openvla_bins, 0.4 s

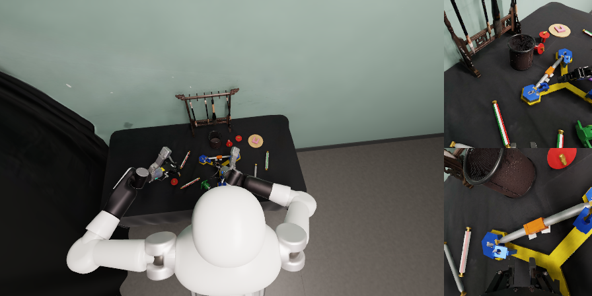R -34 96 1301, -36 -23 90, 80 43 43, 20. L -258 99 1198, 49 -17 86, 74 60 -31, 20. Camera 1267, -2 -44 -90

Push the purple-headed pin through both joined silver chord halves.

129 132 125 141 132 69 74 128 128 128 128 128 128 72
